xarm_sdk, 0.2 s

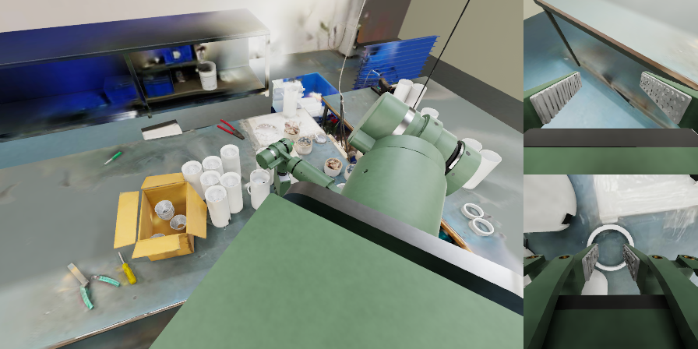R 357 -623 11, 0 0 -100, -70 72 0, 40. L 605 418 106, 72 0 -69, 1 -100 1, 85. Base. Head -58 48. Camera 85 -54 904, 36 -57 -74, -84 -54 0
right.set_servo_cartesian([356.6, -623.4, 10.8, 179.8, 0.0, -135.8])
right.set_gripper_position(397)
left.set_servo_cartesian([604.6, 417.8, 105.7, 179.1, -46.4, 1.0])
left.set_gripper_position(850)
base.move(0.0, 0.0, 0.0)
head.move(-57.9, 48.0)

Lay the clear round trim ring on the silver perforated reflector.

right.set_servo_cartesian([356.2, -622.6, 16.7, 179.7, 0.0, -135.6])
right.set_gripper_position(559)
head.move(-57.8, 47.9)
